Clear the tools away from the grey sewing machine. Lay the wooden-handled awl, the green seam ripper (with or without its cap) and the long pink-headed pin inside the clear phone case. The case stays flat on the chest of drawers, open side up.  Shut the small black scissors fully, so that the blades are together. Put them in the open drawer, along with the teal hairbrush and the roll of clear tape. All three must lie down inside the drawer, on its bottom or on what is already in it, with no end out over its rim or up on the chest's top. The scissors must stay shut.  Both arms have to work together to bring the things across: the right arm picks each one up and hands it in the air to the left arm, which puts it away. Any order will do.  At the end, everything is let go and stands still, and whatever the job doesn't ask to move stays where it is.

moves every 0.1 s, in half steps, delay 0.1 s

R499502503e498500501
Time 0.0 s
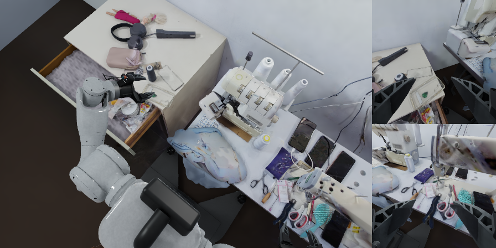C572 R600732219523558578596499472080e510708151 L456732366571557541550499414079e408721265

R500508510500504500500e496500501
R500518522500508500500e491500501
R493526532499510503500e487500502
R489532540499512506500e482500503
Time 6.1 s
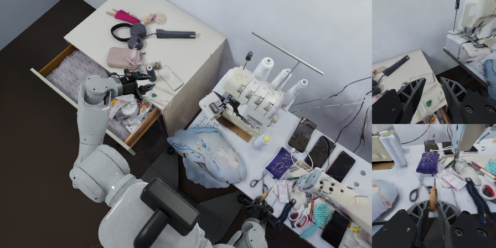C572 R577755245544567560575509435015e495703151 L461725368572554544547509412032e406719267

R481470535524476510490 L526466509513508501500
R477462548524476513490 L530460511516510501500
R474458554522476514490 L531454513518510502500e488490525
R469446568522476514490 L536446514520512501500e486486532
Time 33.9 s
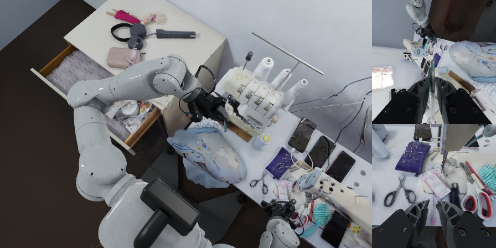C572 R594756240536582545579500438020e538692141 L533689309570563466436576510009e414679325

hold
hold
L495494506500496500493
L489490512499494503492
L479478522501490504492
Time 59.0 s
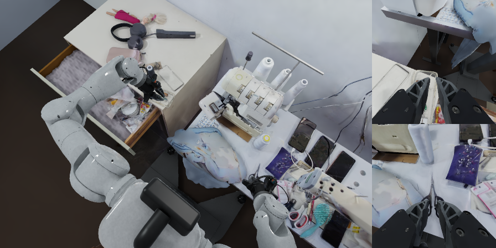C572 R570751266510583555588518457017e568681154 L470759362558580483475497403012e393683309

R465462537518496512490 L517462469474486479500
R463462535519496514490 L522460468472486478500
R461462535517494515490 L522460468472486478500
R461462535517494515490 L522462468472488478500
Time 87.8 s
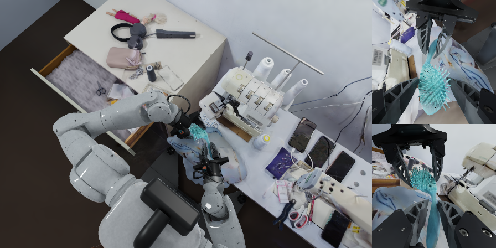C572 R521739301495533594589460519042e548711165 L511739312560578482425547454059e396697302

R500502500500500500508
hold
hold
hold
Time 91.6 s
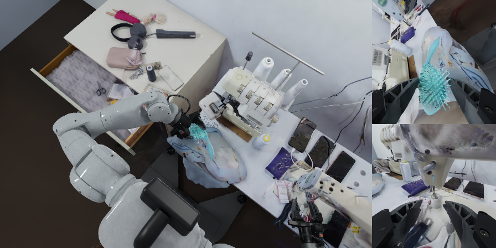C572 R618750244509529595600500491049e563678148 L511739312560578482425547454059e396697302

L496494508503498501490
L493488517
L485476537508496502490
L478466552512492504490
L471452571515490504490
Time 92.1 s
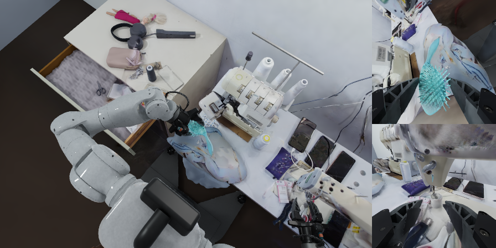C572 R618750244509529595600500491049e563678148 L509735318560579487426549454059e394693303

L467442582517488503490
L462438592521486502490
L459440589519488504490
L458442587518490505490
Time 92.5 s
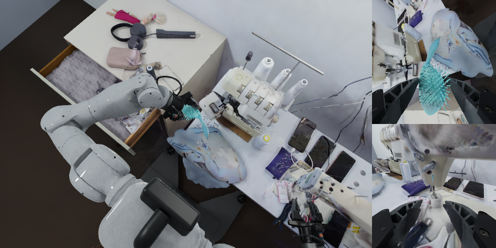C572 R618750244509529595600500491049e563678148 L501723335558581502428552454059e391686305

L458440590519490504490
L458438587519490504490
L456438584518490502490e483458504
L451436580519490499490e483474493
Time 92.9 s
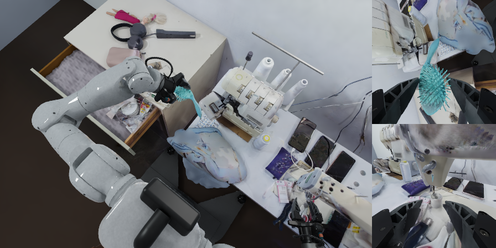C572 R618750244509529595600500491049e563678148 L493711352556581516430557457059e388680306

L444438580519490496490
L464464547512494496490
L487488516
Le497492499
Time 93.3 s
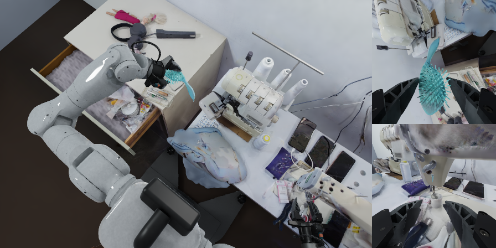C572 R618750244509529595600500491049e563678148 L486703362556579526433561459059e387679305

Le497490502
L501494509501496497490e498492501
L504474534500486486490e502504499
L499448572501474470490e505516497
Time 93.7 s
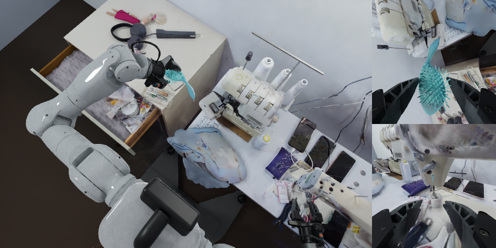C572 R618750244509529595600500491049e563678148 L486702364558577528436564456059e387680304

L487422611502462454490e507528493
L461402644503448442490e510536490
L420388670504436432490e514544488
L369390686502426426490e520550486
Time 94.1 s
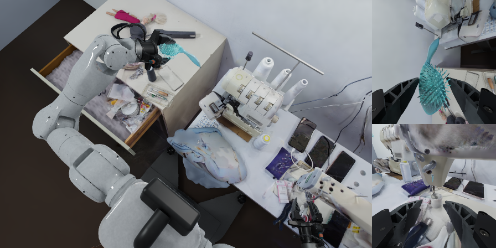C572 R618750244509529595600500491049e563678148 L480683391570550552483581444059e389686303

L309408691500418420490e525554487
L253444681497410419490e530556487
L203500655490402419490e534556486
L310516581493442451490e521532492
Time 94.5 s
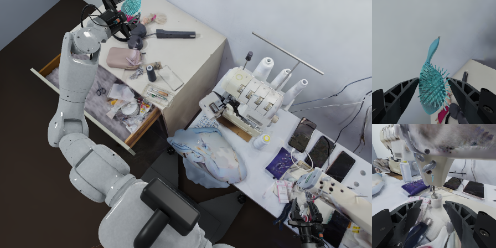C572 R618750244509529595600500491049e563678148 L433672427542517589562567458059e394697300

L298562553488442455490e525532490
L232620542481418440490e535542488
L299610523482440457490e526532489
L324644488478444462490e528530491
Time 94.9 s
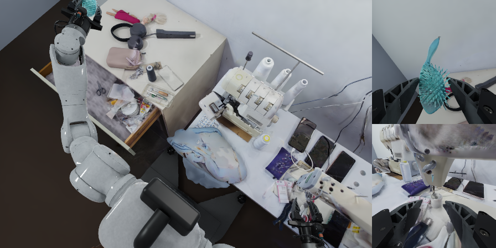C572 R618750244509529595600500491049e563678148 L396688435510518598590541483059e400704298

L291706455469424451490e538536488
L353676456472446463490e528528488
L394682432472454466490e529524489
L390724398464442462490e538528491
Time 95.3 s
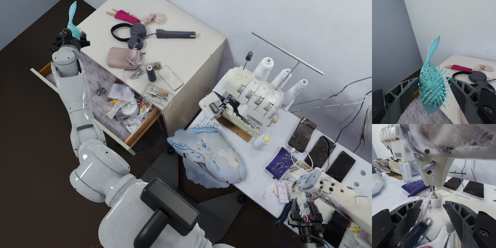C572 R618750244509529595600500491049e563678148 L362723427476538589597513520059e407710296

L429690415468460471490e528522491
L466666412470468474490e524518493
L472676390466462472490e529518492
L495708367459464470490e532522487
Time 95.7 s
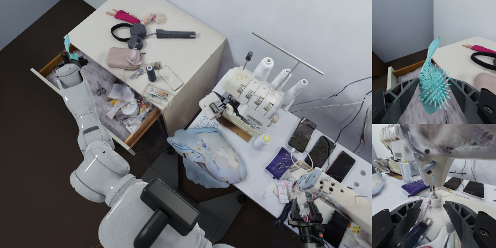C572 R618750244509529595600500491049e563678148 L352766406464566566588502547059e413714294

L509648397470474477490e523514491
L505578441484484487490e512506496
L499528474494494495490e503502498
L493502493
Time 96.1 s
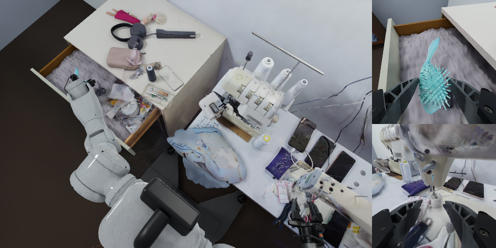C572 R618750244509529595600500491049e563678148 L354787392466579551583499556059e417717293

L491496497
L491496497
L491496497
L491496497
L492498498
L493498497
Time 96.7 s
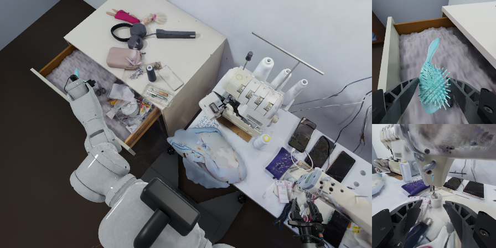C572 R618750244509529595600500491049e563678148 L354786392466579551583499556059e417717293

L496500498
hold
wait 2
R504506509 L500508500
R508512519 L500516500
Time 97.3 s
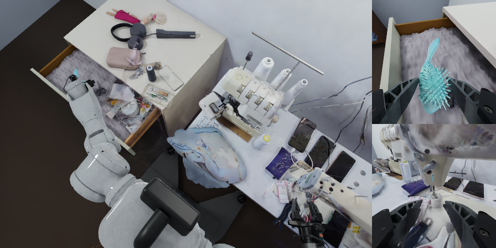C572 R618750244509530595600500491049e563679148 L353786392465579551582499557059e417717293

R510512522 L503520501
R510508522 L504516502
R509508520 L504514502
R508508519 L504512502
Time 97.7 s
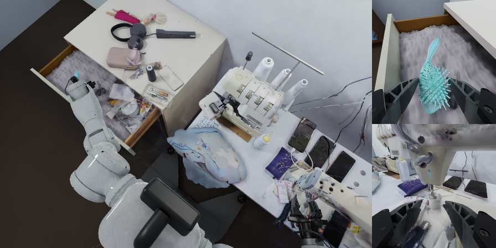C572 R620753248509530595600500491049e563683151 L353790391465579551582500557059e416716294

R507508517 L504512502
R507506514 L502510503
R505504511 L502508503
R505504511 L504510502
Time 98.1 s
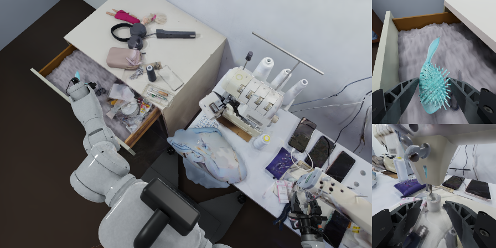C572 R621754251509529595600500491049e564687153 L353792391465579551582500557059e416716294

R502506510 L504510502
R501504512 L502510503
R501504509 L503508505
R501504509 L502508503
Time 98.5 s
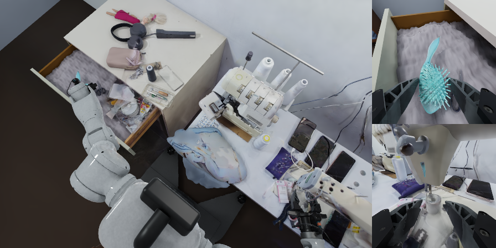C572 R621755252508529595600500491049e564688154 L353794391465579551582500557059e415715295

R503504508 L504508502
R500504507 L502508503
R502504506 L502508503
R502504506 L504508502
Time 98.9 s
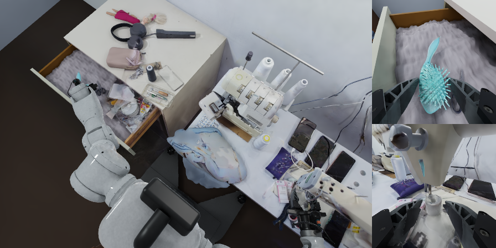C572 R621756254508529595600500491049e564690155 L353796392465579551582500557059e415714296

R503502508 L504508502
R501504509 L502508503
R501504509 L502506503
R503504508 L504508502
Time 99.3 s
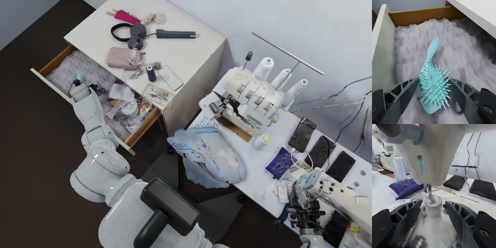C572 R621757255508529595600500491049e564691156 L353797391465579551582500557059e415714297

R503504508 L504508502
R501502504 L502504503
L502500503
L502500503
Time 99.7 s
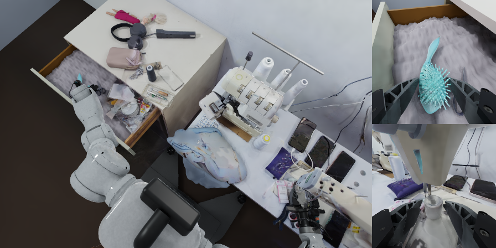C572 R621758256508529595600500491049e564692157 L353798391465579551582500557059e414713298

L502500503
L502500503
hold
hold
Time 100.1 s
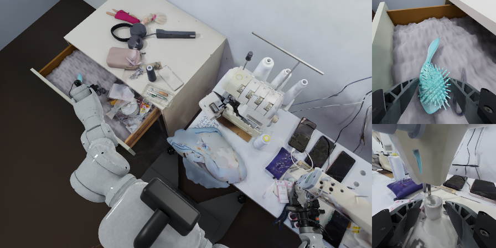C572 R621758256509529595600500491049e564692157 L353798392465579551582500557059e414713298

R500500500502500499460 L501500502500500500515
R500500500502500499460 L501500502500500500515
R500500500500500500464 L500500500500500500513
R502500499500500500468
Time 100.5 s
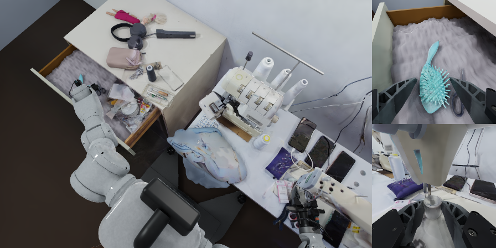C572 R621758256509529595600500491033e563692157 L353798392465579551582499557071e414713298

R502500499500500500468
R502500499500500500468
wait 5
R500494493 L500494500
R499488484 L500488500
R494476467 L500476500501502502500
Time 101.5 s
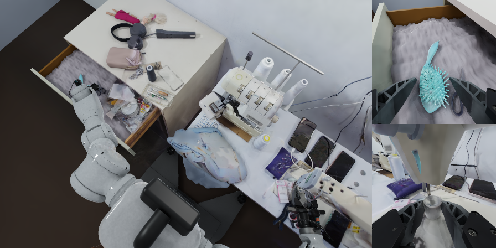C572 R622757255509529595600500490033e564691156 L354798392466579551582499557072e415714297

R491468455 L501468502501504502500
R484476460496496508490 L502472503503506501500
R479486470494492516490 L502478503504508499500
R478486479494492519490 L504484499504508499500
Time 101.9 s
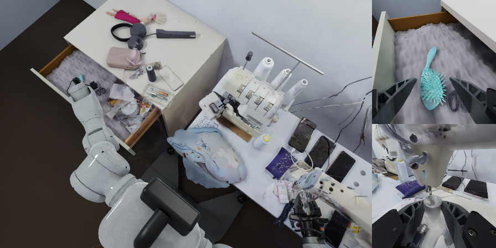C572 R620752248507530595600504492033e564683151 L354792393467578553584499554072e415716294

R487488485495494513490 L503488498503506501500
R467478474497488517490 L510476498507516500500
R453464460500486524490 L518464495510526500500
R445462456502488523490 L519458482512530504500
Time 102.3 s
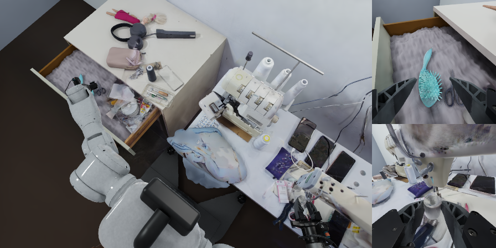C572 R614746242495531595598520499033e564676148 L357787392475575561590496543072e413718286

R440464459504492519490 L523456477512530504500
R436466474509504516490 L527460472512530504500
R436464488515514514490 L529458472513532505500
R437464507518518512490 L533462467513532505500
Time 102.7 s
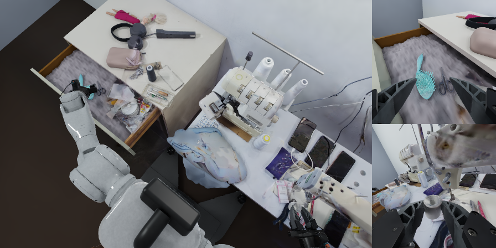C572 R603739237493524597595530499033e557672142 L363779388488568572598495521072e409720273

R444462522518522509490 L535464466511532505500
R447460532522520507490 L537464465511532505500
R446458535523518506490 L537462462512532504500
R464476522513510505490e458518488 L521480474507518503500
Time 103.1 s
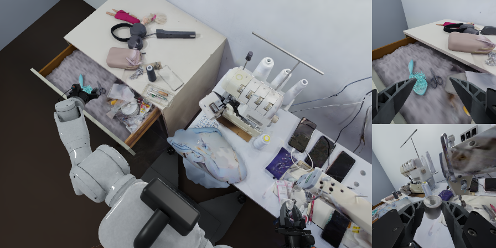C572 R593731242507510599593536490033e546674136 L371771381504561579600496497072e405719262

R481490508e478512496 L502494489
R499496503
R499494503
R498496504
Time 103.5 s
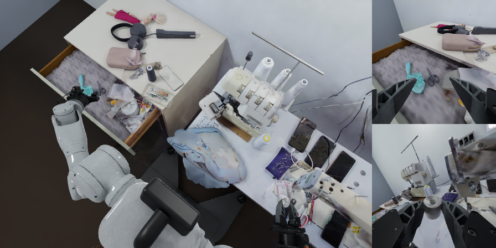C572 R591730243508509599592537489033e542676135 L372771380506561579600497495072e404718258

R497498502
R496498505e498504501
R494500512505504507490e497510502
R489500527510508515490e496522505
R480502541515510521490e494532509
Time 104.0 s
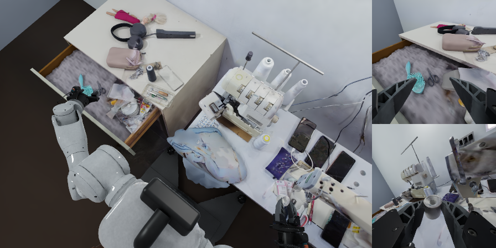C572 R590730245510506599590542488033e541678135 L372771380505561579600497495072e404718258

R470502555517510527490e492542513
R460500569521510534490e491552518
R452496582523508540490e493558525
R440492595524506545490e493564532
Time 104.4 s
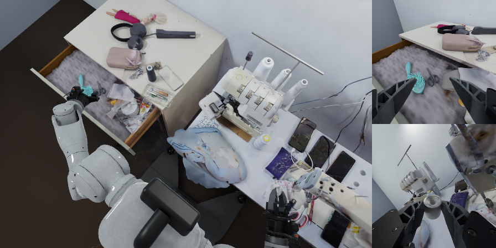C572 R584731258518497598577563488033e539687139 L372771380505561579600497495072e404718258

R428484606524502549490e495566538
R413476614524496552490e499568544
R400466618524490552490e504566551
R387456618523486550490e505564557
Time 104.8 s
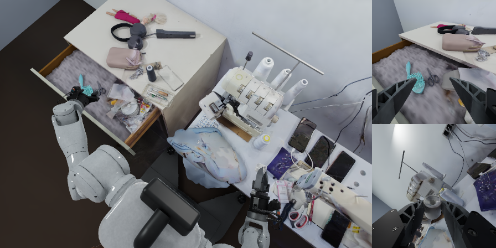C572 R570729276520490597553585498033e539698146 L372771380505561579600497495072e404718258

R375448614519480548490e508560560
R364440606516474547490e510554564
R360434592514470541490e513548564
R361432577512468535490e514540563
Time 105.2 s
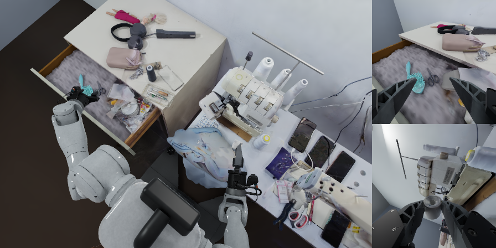C572 R542719300509484598516598514033e541710158 L372771380505561579600497495072e404718258

R367434561509468530490e514532559
R379438543507470524490e514526551
R398448529505474518490e512518542
R422462518502480513490e508512533
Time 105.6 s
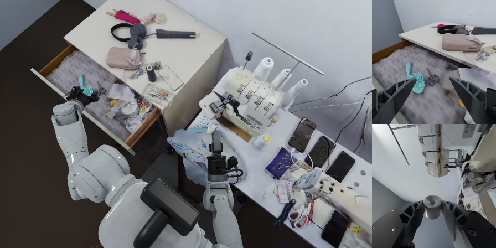C572 R521709308494481598496598519033e543715167 L372771380505561579600497495072e404718258

R452476509503488508490e505508521
R480486502502496503490e502504510
R494496502
hold
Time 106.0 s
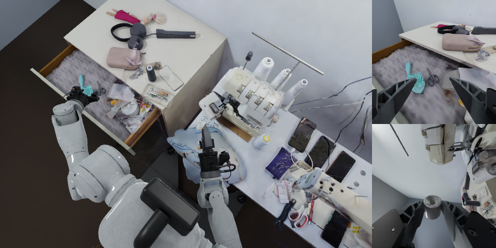C572 R513705310488479597490598520033e544717171 L372771380505561579600497495072e404718258

hold
hold
L524488513504508499500e497498502
L591452539516530499500e491494504
L689408559529560497500e483490504
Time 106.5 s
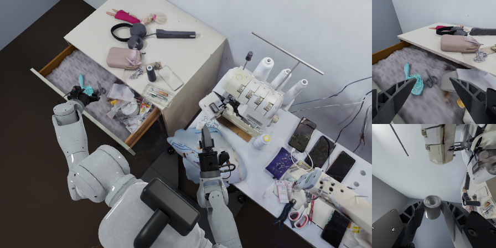C572 R512705310488479597490598520033e544717171 L379767383513557581599497487072e403718258

L785372543540584491500e479486505
L696420515525556495500e485490503
L730418470526568492500e482488503
L819382403536600482500e476484504
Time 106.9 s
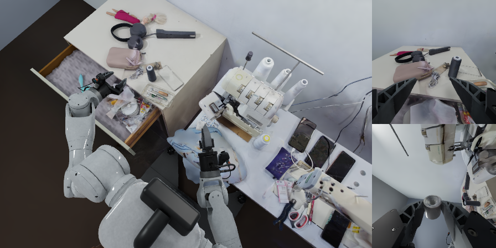C572 R512705310489479597490598520033e544717172 L424747387554536576582500442072e400716259

L741412416525574487500e483488504
L713424362522572482500e483488500
L747394277527596469500e477482502
L676424329518570480500e485488503
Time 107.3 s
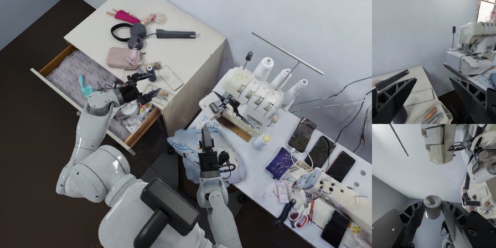C572 R512705310489479597490598520033e544717172 L480723356595509531531508405072e396713259

L621436324512562479500e485488503
L614414282516572470500e482486503
L593416280514568468500e484486501
L543450363506542481500e488490501
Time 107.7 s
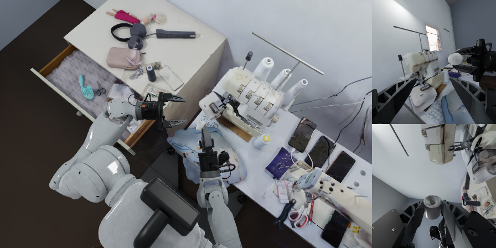C572 R512705310489479597490598520033e544717172 L501708318599490487489517402072e393711260

L514484444501518494500e496496501
L503498486
hold
hold
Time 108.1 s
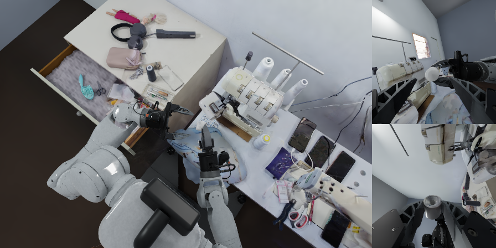C572 R512705310489479597490598520033e544717172 L503705311597487480482518403072e392710260

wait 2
L518498497500500500482
L530496498500500500482
L532492497502500499489
L519494499
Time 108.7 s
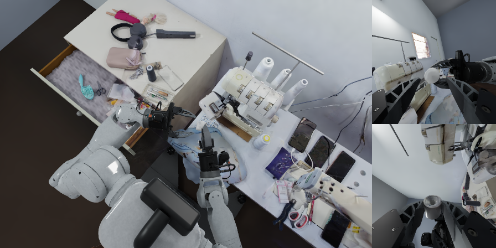C572 R512705310489479597490598520033e544717172 L506705310597488480482518403055e393711261

L516496499
L518496497
L518496497
L515496497
